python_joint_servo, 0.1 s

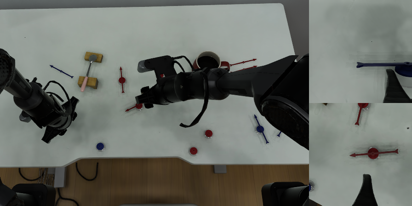R joints 42 123 -58 35 6 -9, 292 9 130, 26 38 -89, 35 -89 -28, 51. L joints -14 126 -31 -50 -15 -22, 249 275 42, 20 13 -97, 83 -55 10, 25. Camera -1 5 855, 35 0 -94, -2 -100 -1
right.servo_j([0.727, 2.143, -1.014, 0.611, 0.110, -0.148])
right.gripper.move(0.051)
left.servo_j([-0.250, 2.201, -0.534, -0.871, -0.257, -0.392])
left.gripper.move(0.025)

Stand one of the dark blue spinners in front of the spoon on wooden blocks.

right.servo_j([0.733, 2.164, -1.055, 0.646, 0.146, -0.269])
right.gripper.move(0.052)
left.servo_j([-0.432, 2.257, -0.516, -0.923, -0.465, -0.405])
left.gripper.move(0.015)
